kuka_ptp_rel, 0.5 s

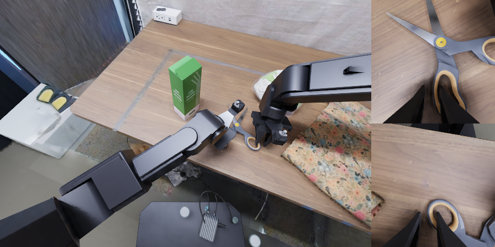R joints -76 38 116 -96 40 57 -45, 427 -214 22, -43 7 -90, 21 98 -2, 22. L joints 21 -6 -58 96 19 9 -73, 461 -89 17, 32 -37 -87, -77 -64 -1, 20. Torso joints 20. Base. Camera 215 26 510, 50 0 -87, 0 -100 0

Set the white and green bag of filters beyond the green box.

R: PTP_REL {A1 0.69, A2 5.45, A3 -14.21, A4 -0.68, A5 -14.77, A6 13.36, A7 10.59}
R: GRIP(84.1)
L: PTP_REL {A1 0.73, A2 -4.13, A3 -0.74, A4 10.20, A5 0.98, A6 2.59, A7 -3.13}
L: GRIP(21.0)
